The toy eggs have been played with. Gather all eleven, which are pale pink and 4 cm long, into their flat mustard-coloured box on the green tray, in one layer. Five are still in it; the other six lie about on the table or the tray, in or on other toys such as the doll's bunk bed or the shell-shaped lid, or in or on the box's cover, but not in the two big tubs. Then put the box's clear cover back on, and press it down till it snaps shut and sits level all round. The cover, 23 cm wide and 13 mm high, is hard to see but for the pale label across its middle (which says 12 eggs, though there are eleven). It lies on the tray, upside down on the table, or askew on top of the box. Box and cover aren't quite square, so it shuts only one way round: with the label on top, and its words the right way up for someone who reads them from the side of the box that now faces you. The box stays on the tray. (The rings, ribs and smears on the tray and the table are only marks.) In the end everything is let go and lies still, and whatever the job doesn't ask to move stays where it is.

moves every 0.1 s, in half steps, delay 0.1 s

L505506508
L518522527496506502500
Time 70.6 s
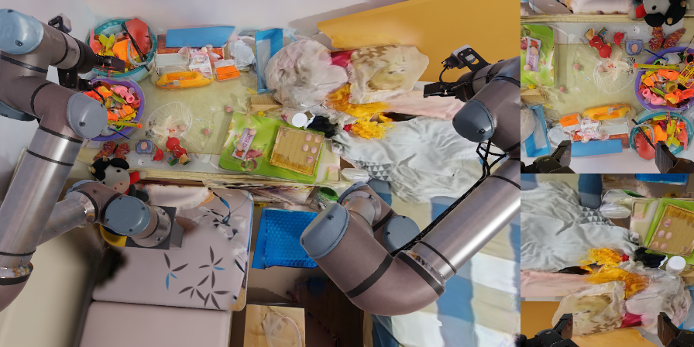C570 R633678375500589545400498504088 L397673392504588548400500509087

L538548557492512505500
L563584592489518509500
L587626622483526511500
L609670647479532514500
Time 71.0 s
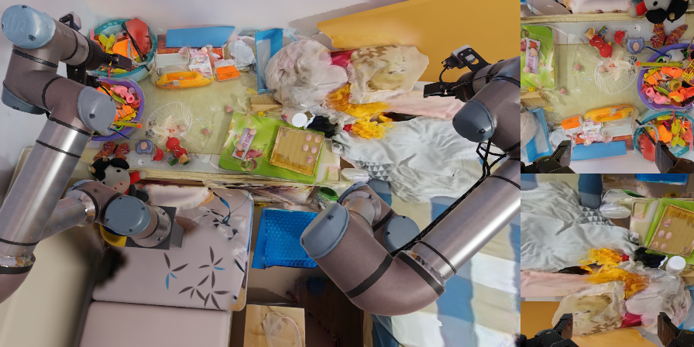C570 R633678375500589545400498504088 L402679400505589544401498514087

L591644618483528511500
L601680623479532514500
L611720622477536514500
L589684596481530511500
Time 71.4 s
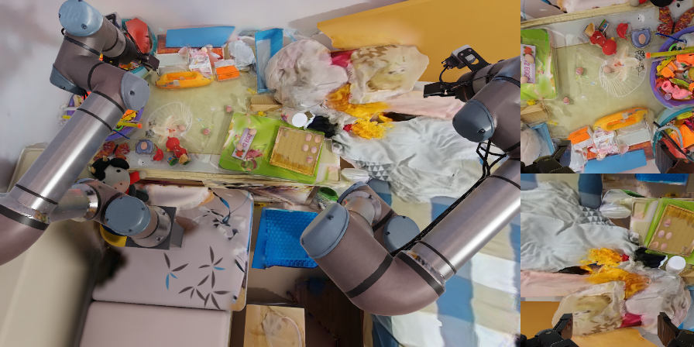C570 R633678375500589545400498504088 L414699416505593536404495527087

L599728593479536512500
L602766583475540514500
L581720560481532511500
L584760550477538512500
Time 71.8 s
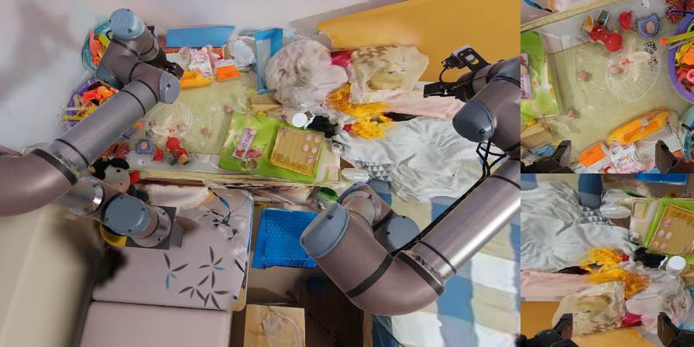C570 R633678375500589545400498504088 L426727428505596526409493542087

L558694530483528509500
L561734518479532510500
L560766502477536510500
L548720495480530507500
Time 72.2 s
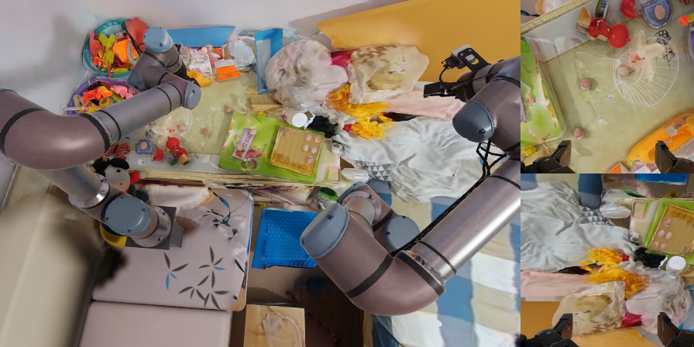C570 R633678375500589545400498504088 L434754431503598518416493554087

L543744479478532508500
L533748464478534508500
L527754450478534508500
L519696455482526505500
